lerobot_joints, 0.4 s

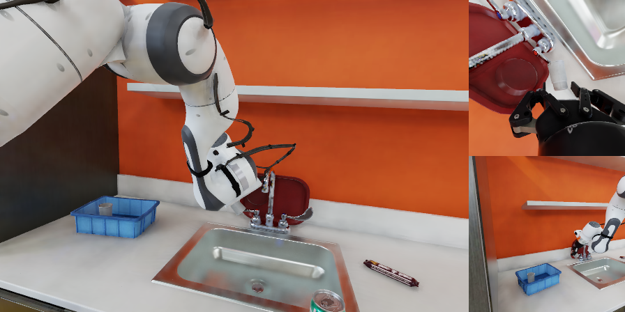R joints -27 43 10 -100 -69 190 1, 764 -115 99, 68 2 -74, -54 68 -48, 66. Camera -88 -352 414, 95 26 -16, 28 -96 5
{"j1.pos": -27.2, "j2.pos": 43.3, "j3.pos": 9.7, "j4.pos": -100.0, "j5.pos": -69.1, "j6.pos": 190.3, "j7.pos": 0.6, "grip.pos": 75}

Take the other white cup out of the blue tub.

{"j1.pos": -26.7, "j2.pos": 37.1, "j3.pos": 8.1, "j4.pos": -106.3, "j5.pos": -69.7, "j6.pos": 191.1, "j7.pos": 2.6, "grip.pos": 75}
